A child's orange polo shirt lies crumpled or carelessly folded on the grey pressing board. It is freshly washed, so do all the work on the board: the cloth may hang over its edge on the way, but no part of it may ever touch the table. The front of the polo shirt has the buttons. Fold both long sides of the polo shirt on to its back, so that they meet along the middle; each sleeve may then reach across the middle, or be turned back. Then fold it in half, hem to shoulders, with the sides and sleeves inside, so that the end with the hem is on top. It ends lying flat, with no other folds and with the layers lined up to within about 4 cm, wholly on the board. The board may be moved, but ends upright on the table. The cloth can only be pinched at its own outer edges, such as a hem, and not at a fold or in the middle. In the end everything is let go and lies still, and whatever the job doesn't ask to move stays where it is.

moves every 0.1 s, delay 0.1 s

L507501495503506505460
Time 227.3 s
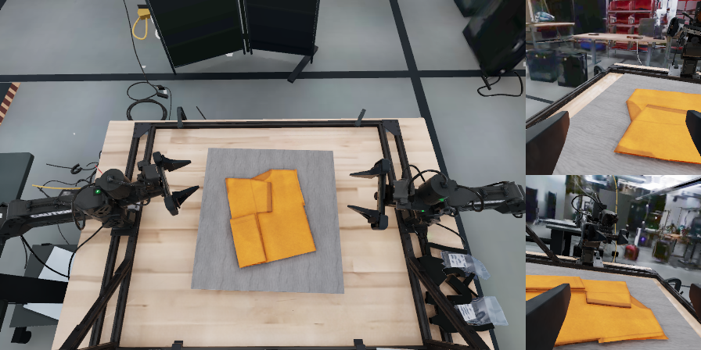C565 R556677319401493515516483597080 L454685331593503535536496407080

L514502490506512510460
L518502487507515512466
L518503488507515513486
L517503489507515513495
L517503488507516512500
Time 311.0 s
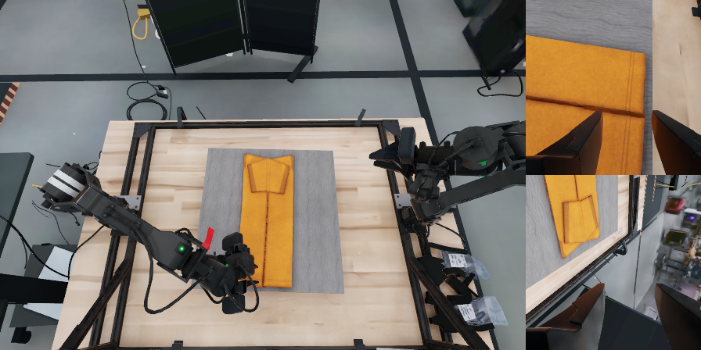C565 R559642322419551529448415503033 L496700264571570496506489401033

L500508496505504500500
L500508496505504500500
L499507497505503500500
L500506498504502501500
L500506498503502501500
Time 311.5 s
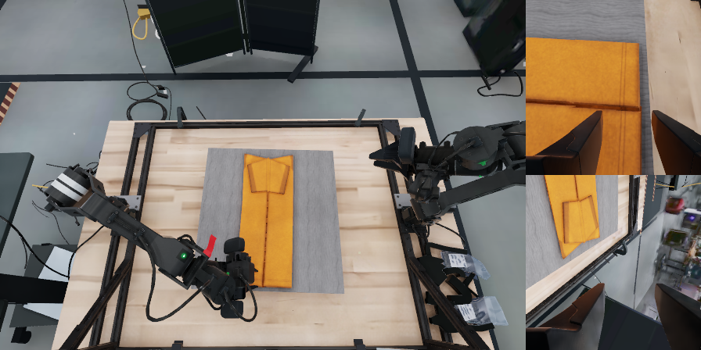C565 R559642322419551529448415503033 L495703262571571497500497400033

L500505497502503500500
L499505498503503500500
L499505498503502500500
L500503499
hold
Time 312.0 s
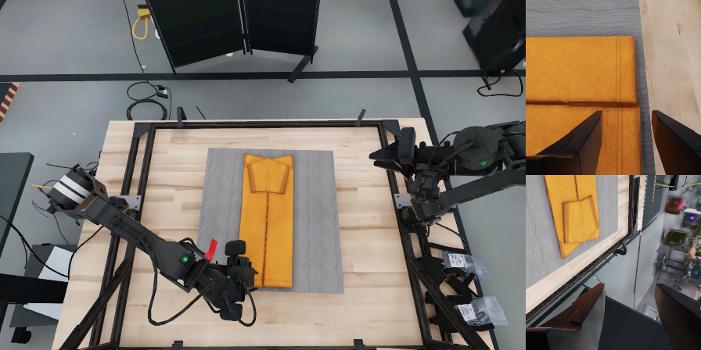C565 R559642322419551529448415503033 L495705261570571498496501400033

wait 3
L499501499
L498503498
L498504497
L498505496
L498504497
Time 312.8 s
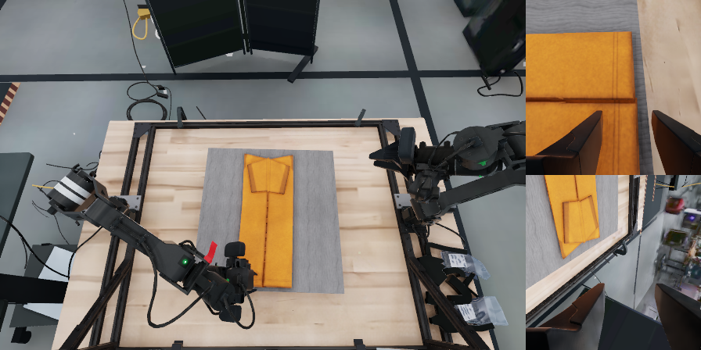C565 R559642322419551529448415503033 L495707260570571498496502400033

L499504498
L500505500
L500506500
L500505500
L500505500
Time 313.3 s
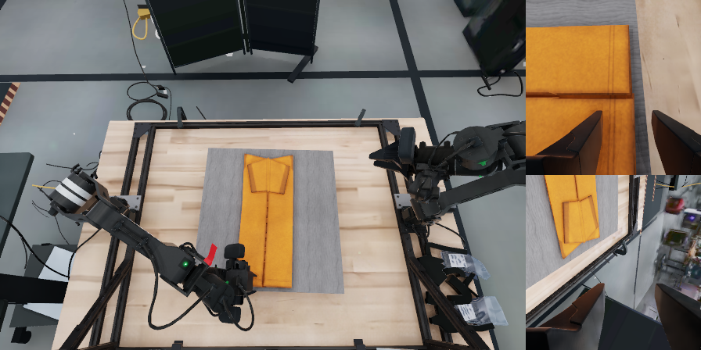C565 R559642322419551529448415503033 L494709260570571498495502400033

L500506500
L500506500
L500505500
L500505500
L500505500
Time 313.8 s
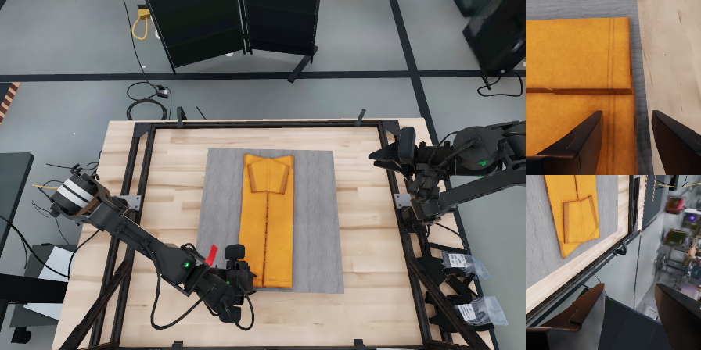C565 R559642322419551529448415503033 L494711260570571498496502400033

L500506500
L500506500
L500500500
L500500500500500500500
hold
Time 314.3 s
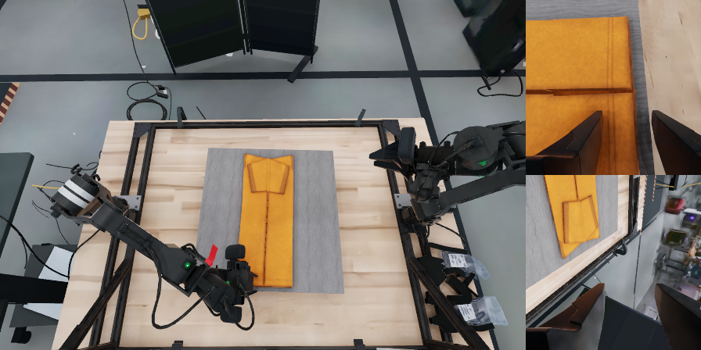C565 R559642322419551529448415503033 L495711260571570498496501400033

L499502499
L499501500500500500467
L499501500500500500467
L499501499500500501479
L500500500500500500488
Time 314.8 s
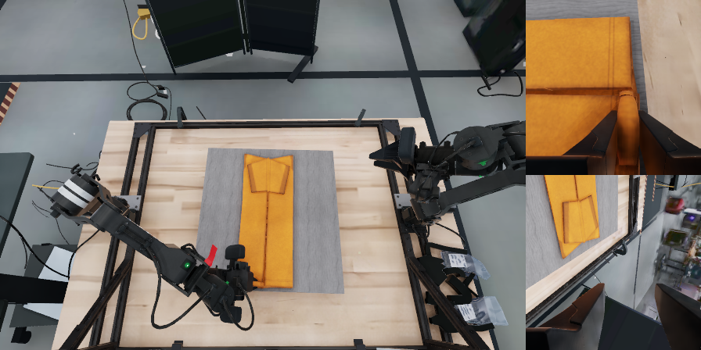C565 R559642322419551529448415503033 L495711259572570498496501400013

L500500500500500500488
L500501500500500500488
hold
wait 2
L500488501497500501490
L500476503494500503490
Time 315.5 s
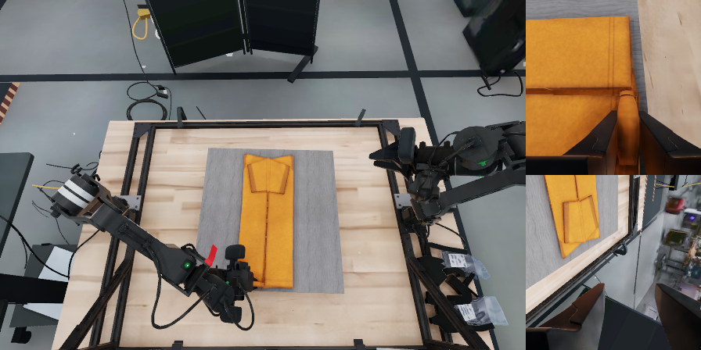C565 R559642322419551529448415503033 L495711259571570498496501400012

L501458502491500502490
L502445500490500500490
L501441502491500499490
L501442505492500499490
L501444511491500499490
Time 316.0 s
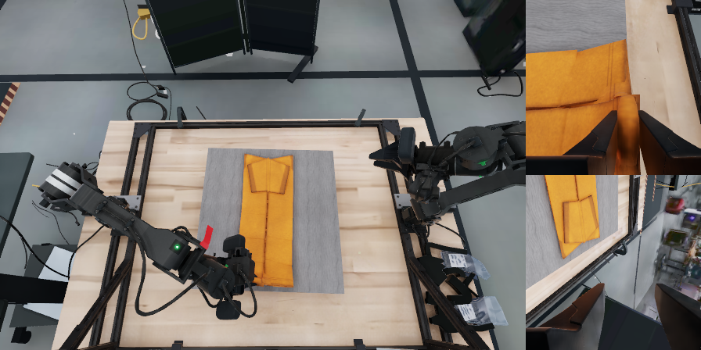C565 R559642322419551529448415503033 L495693260568572489496488401012

L501445516490500500490
L501449523489500500490
L502452529489500499490
L502464531492500499490
L502473530494500499490
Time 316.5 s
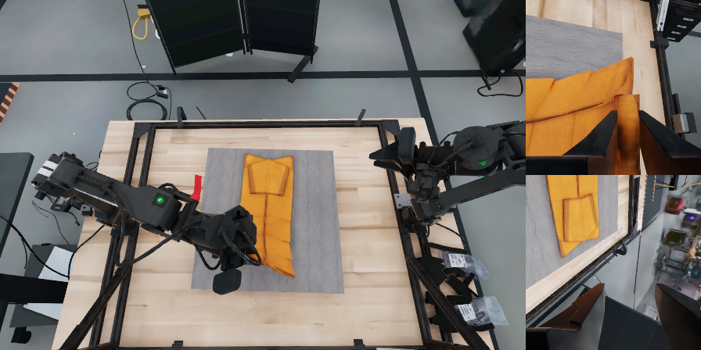C565 R559642322419551529448415503033 L497666271568569477498470405012

L501481530495500500490
L501483531496500499490
L502485532496500499490
L502487532496500499490
L501490533495500499490
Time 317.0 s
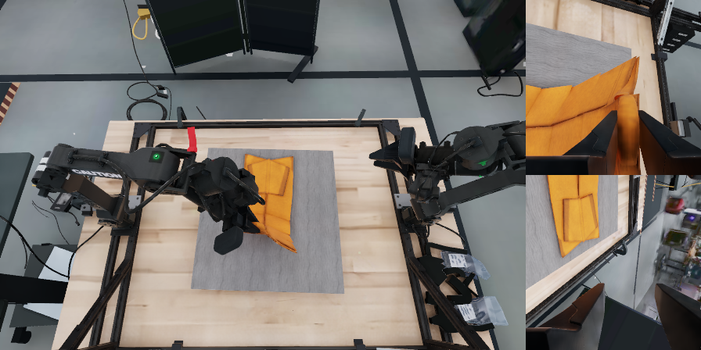C565 R559642322419551529448415503033 L497657286568567471499461408012

L501493534495500499490
L502496534495500499490
L502498534495500500490
L502499534494500500490
L502499534494500499490
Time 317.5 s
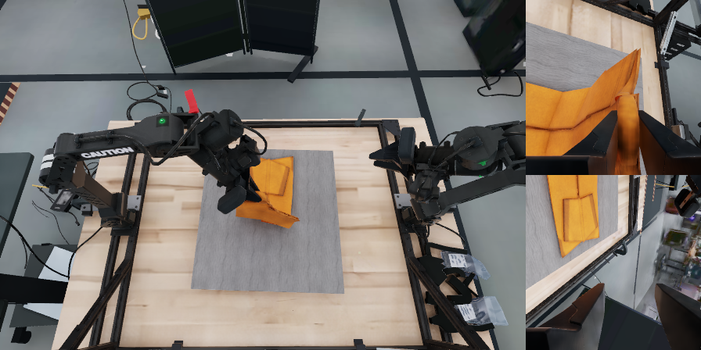C565 R559642322419551529448415503033 L498656301568565465500453412012

L502500533494500499490
L502501534494500499490
L501507532495500499490
L501512530496500499490
L501518527496501500490
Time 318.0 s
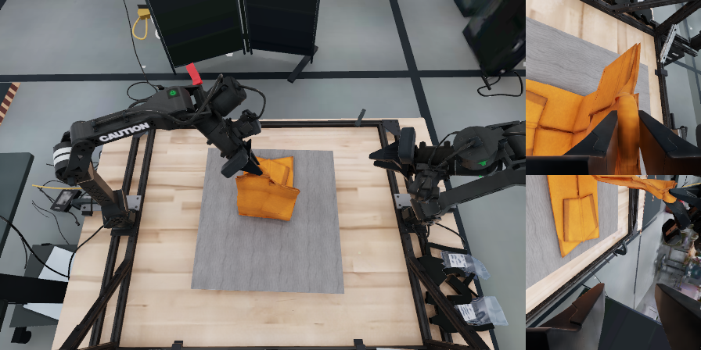C565 R559642322419551529448415503033 L499657319568560458500443418012

L501519527496500500490
L502521526495500500490
L502521526495500500490
L501521525495500499490
L501521525495500499490
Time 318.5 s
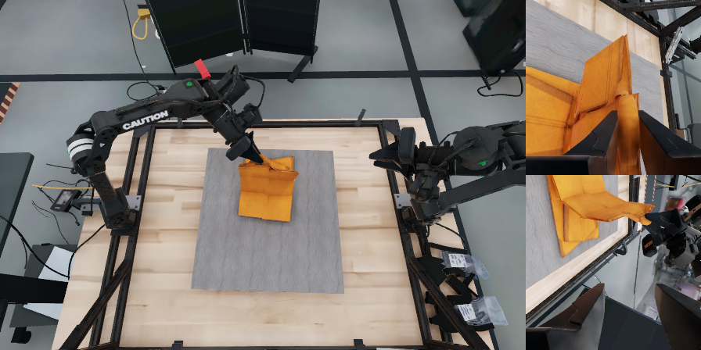C565 R559642322419551529448415503033 L499668333568556452501435424012

L502523524494500500490
L501523524493500500490
L501523524494500500490
L501523523495500499490
L502524522495500499490
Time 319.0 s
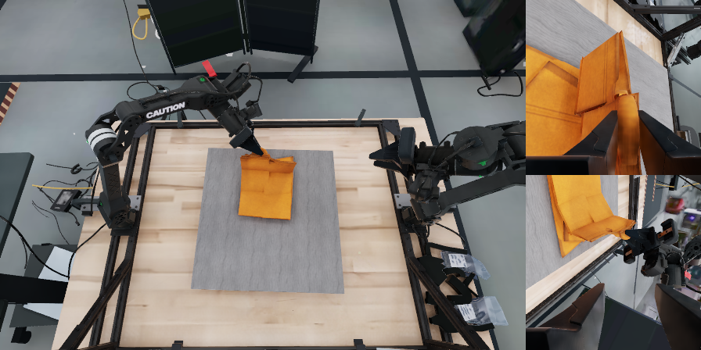C565 R559642322419551529448415503033 L499680345568550447501426432012

L502524521495500499490
L501514513
L501511512498500500490
L501513512498500500490
L501515513498500499490
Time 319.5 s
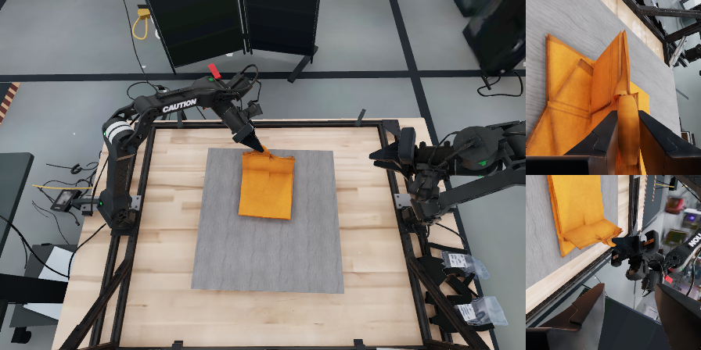C565 R559642322419551529448415503033 L500690352568546443501421438012

L501508508
L502506506499500499490
L501507507
L501507506
L501505505500500500490
